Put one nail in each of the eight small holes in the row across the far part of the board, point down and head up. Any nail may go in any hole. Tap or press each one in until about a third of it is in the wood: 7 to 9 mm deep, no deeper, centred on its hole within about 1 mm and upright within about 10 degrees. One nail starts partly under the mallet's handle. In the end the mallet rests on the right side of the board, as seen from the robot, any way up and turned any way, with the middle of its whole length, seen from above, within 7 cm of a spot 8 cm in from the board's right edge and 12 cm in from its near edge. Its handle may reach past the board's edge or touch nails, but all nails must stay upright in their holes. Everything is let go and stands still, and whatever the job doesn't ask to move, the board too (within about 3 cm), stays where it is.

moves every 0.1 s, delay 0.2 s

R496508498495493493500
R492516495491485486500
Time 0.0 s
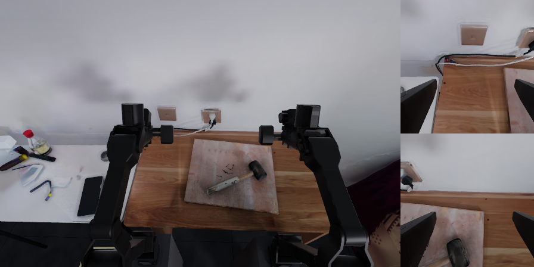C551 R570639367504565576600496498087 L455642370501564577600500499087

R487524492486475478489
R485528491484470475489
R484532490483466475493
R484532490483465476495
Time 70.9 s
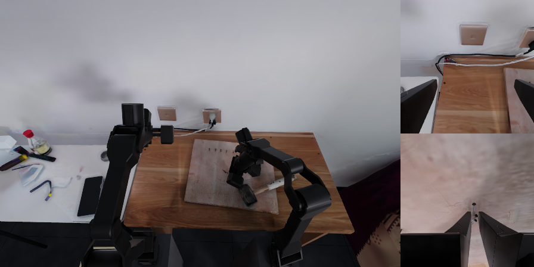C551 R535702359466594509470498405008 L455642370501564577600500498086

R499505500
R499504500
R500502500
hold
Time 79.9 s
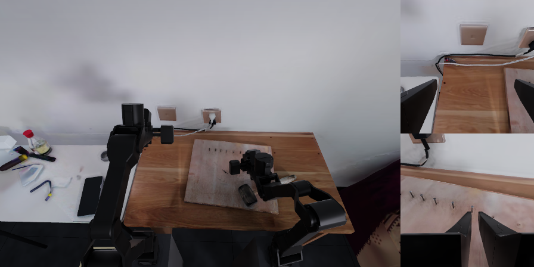C551 R549694376486545588599499517008 L455642370501564577600500498086

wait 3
R497495499495503507500
R495491497491506514500
R490488495483512525500
R487488494477516532500
R486488493475521534500
R486491493474523532500
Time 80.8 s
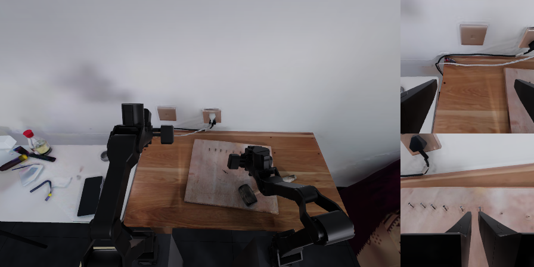C551 R548690375484552584598518507008 L455642370501564577600500498086

R484494492474525530500
R486495492474527528500
R485498492474529526500
R486500492474531524500
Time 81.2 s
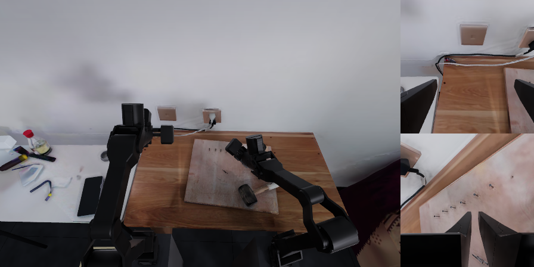C551 R542686373482574565571556457008 L455642370501564577600500498086

R485503492475533521500
R485505492475534519500
R485508492476536516500
R486510492476537513500
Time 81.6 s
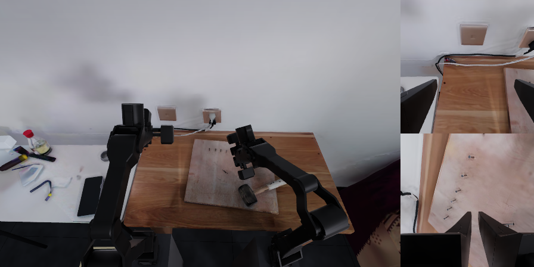C551 R537686370482587545523548416008 L455642370501564577600500498086

R486513492477538510500
R486514492477539508500
R486516492479539505500
R487517493481538502500
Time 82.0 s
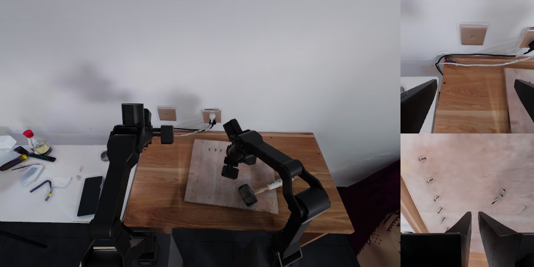C551 R531691367486596525468519407008 L455642370501564577600500498086

R490516495487529500500
R493515496491521499500
R497511498496510500500
R499508499498503500500
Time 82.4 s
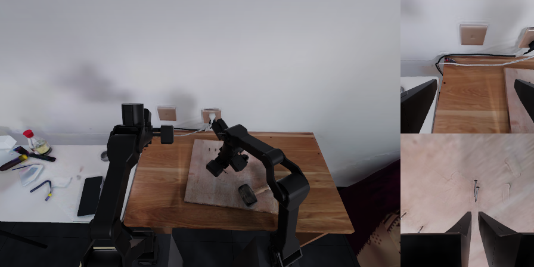C551 R526697365492599508429500430008 L455642370501564577600500498086

R500505500
hold
hold
hold
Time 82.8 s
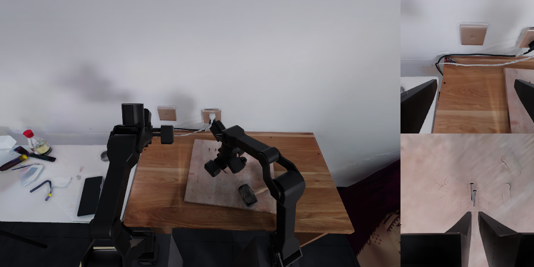C551 R526699364493600506425498434008 L455642370501564577600500498086

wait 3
R500502499
R500504499
R500505500
R500505500
R500505500
R500504500
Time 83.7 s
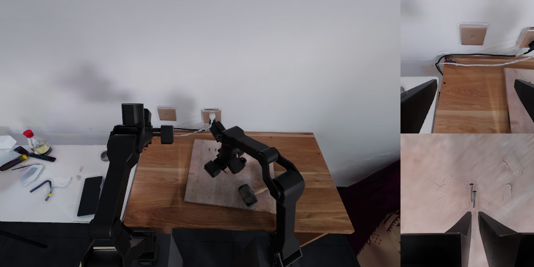C551 R526701364493600506425498434008 L455642370501564577600500498086

R500504500
R500505499
R499505500
R499505500
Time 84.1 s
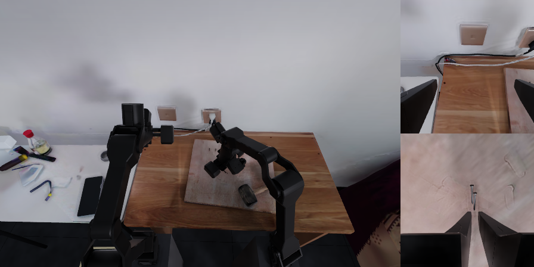C551 R526702364493600506425498434008 L455642370501564577600500498086

R500505500
R500504499
R500503500
hold
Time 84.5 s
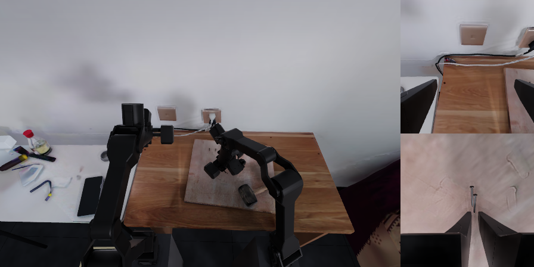C551 R525704364493600506425498434008 L455642370501564577600500498086

R500501500500500501495
R500500500501500501495
hold
hold
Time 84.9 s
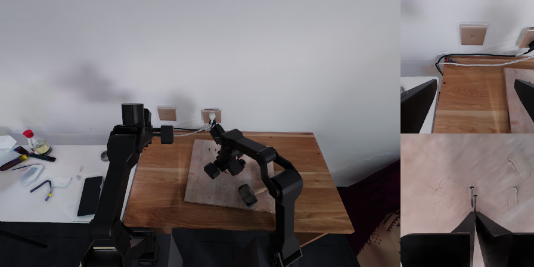C551 R525704365492599506425498434000 L455642370501564577600500498086

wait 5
R498498498
R497498497
R495499496
R495499496
R496499497
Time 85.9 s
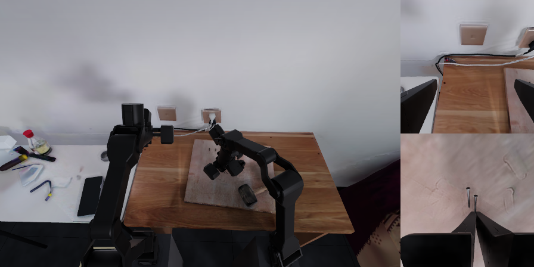C551 R525704364492599506425498434000 L455642370501564577600500498086

hold
hold
R500499502500500500509
R500499502500500500509
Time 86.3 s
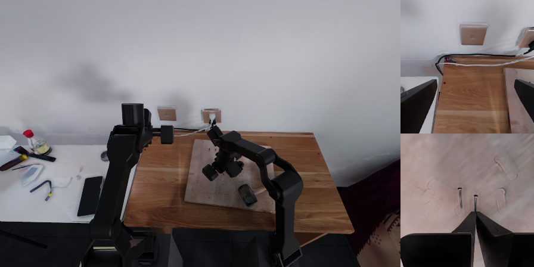C551 R523704362492599506425498434000 L455642370501564577600500498086

R500499501500500500507
hold
hold
hold
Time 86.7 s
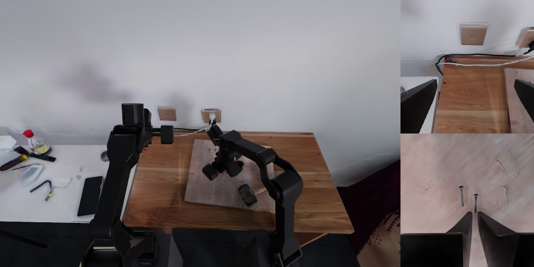C551 R523704363492599506425498434006 L455642370501564577600500498086

hold
R501496498502500502500
R501492498504500504500
R503491497507500507500
R504492496510500509500
R505494494511500510500
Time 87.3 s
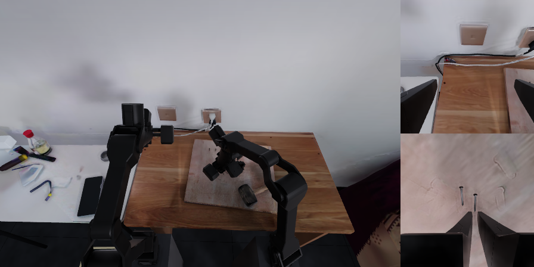C551 R524702362489599510425498434006 L455642370501564577600500498086

R505493494512500510500
R503496497507500506500
R501499499502499502500
hold
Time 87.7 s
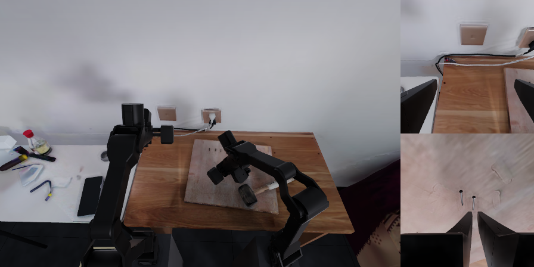C551 R526700360477594524425498434006 L455642370501564577600500498086

hold
hold
hold
R500502500
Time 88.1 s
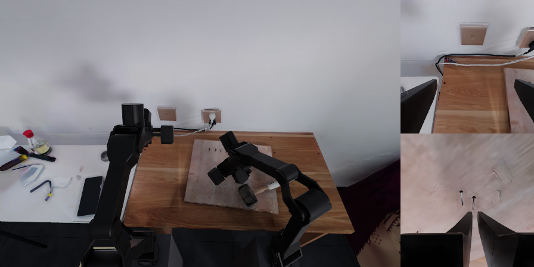C551 R526699360475594525425498434006 L455642370501564577600500498086

R500504500
R501506500
R501505500
R500505499
R500504499
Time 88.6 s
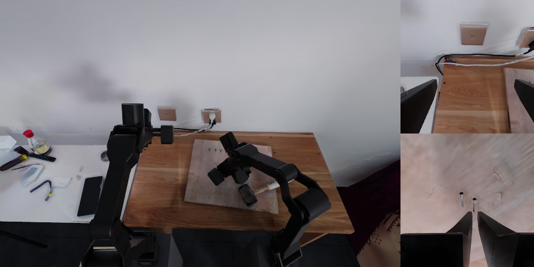C551 R526701360475593525425498434006 L455642370501564577600500498086

R500505499
R500505499
R500506499
R500505500
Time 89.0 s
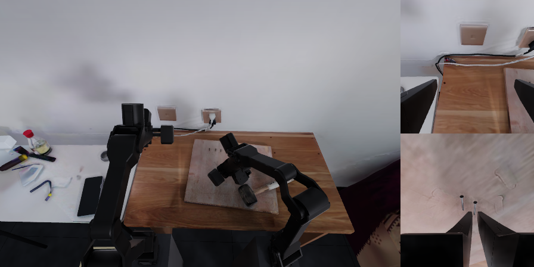C551 R526702360475593525425498434006 L455642370501564577600500498086

R500505500
R501505499
R501503499
hold
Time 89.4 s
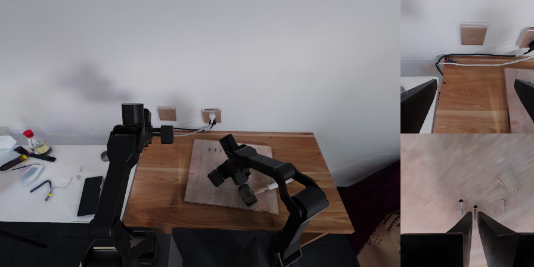C551 R526704360475593525425498434006 L455642370501564577600500498086

R500501499500500500495
R500501499500500499495
hold
hold
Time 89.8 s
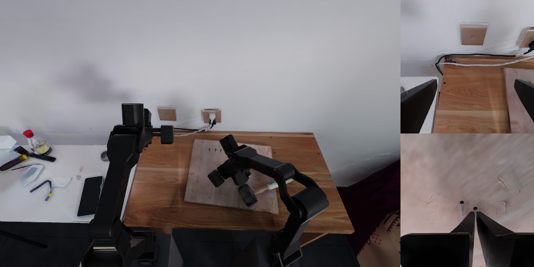C551 R526704360475593526425499434001 L455642370501564577600500498086

hold
R500500500500501500509
hold
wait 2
R502492501502496499500
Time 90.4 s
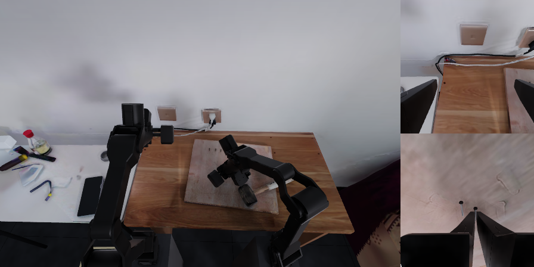C551 R526704360476593526425499434001 L455642370501564577600500498086

R503483503504493499500
R509476508512481494500
R514473513519472491500
R519474515524465486500
